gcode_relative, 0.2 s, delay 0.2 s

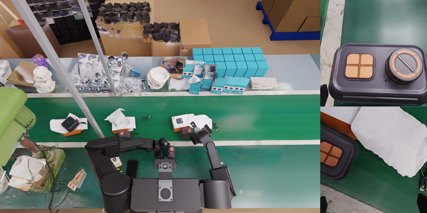R 444 -232 101, 56 -1 -83, 49 -80 34, 99. L 320 -14 71, -1 -71 -70, -100 3 -1, 99. Camera -126 -1 1330, 54 3 -84, 1 -100 -3

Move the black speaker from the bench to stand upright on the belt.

T2 G91 G1 X0.2 Y-3.6 Z-4.5 A0.0 B0.0 C0.0 S99.6
